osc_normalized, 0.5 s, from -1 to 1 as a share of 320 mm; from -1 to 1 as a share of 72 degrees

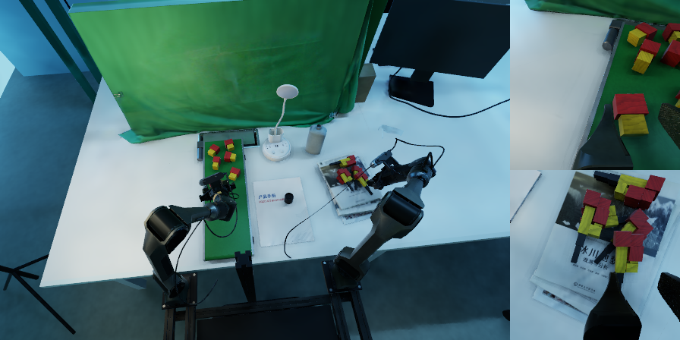R 315 -483 112, 36 26 -90, 53 -84 -3, 49. L 364 157 81, 77 28 -58, 33 -94 -1, 55. Camera -173 15 1040, 53 -3 -85, -8 -100 -2

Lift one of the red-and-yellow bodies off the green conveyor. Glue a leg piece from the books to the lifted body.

[0.021, 0.015, -0.130, -0.002, -0.001, 0.000, 0.03, 0.024, 0.007, -0.052, 0.003, 0.020, 0.003, -0.08]
